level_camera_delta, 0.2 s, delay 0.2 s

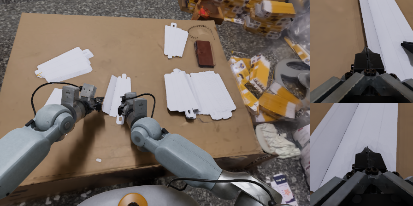R -29 795 416, -30 64 70, 95 16 26, 0. L -113 774 412, 33 69 64, 94 -18 -29, 0. Camera 804, 13 88 46, 99 -15 0

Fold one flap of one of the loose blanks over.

R503506496499499499500 L541492499500501498500
